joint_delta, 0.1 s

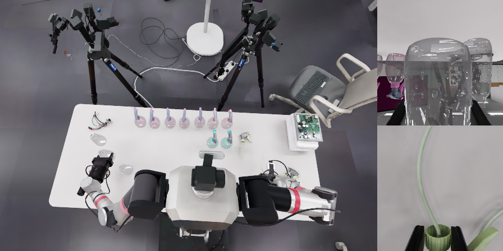R joints 10 -84 45 -107 4 20 -1, 115 -439 64, 28 -1 -96, -7 -100 -1, 28. L joints 12 32 35 -61 124 46 11, 199 588 137, 85 4 -52, -5 100 -1, 65. Camera -6 52 1386, 32 2 -95, 5 -100 0

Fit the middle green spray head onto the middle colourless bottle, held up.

R528476479467509510517472 L525507499459497490472459
